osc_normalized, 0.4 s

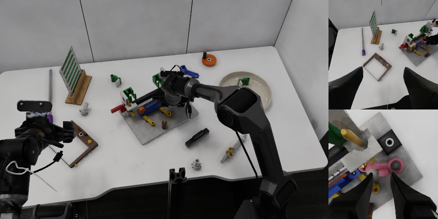R 411 -65 54, 33 -5 -94, -15 -99 1, 31. L 197 283 295, 71 -10 -69, -13 -99 1, 73. Camera -291 43 1039, 57 -6 -82, -10 -99 0

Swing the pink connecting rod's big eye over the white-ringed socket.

[0.000, -0.002, -0.001, 0.000, 0.000, 0.000, 0.36, 0.000, 0.000, 0.000, 0.000, 0.000, 0.000, -0.45]
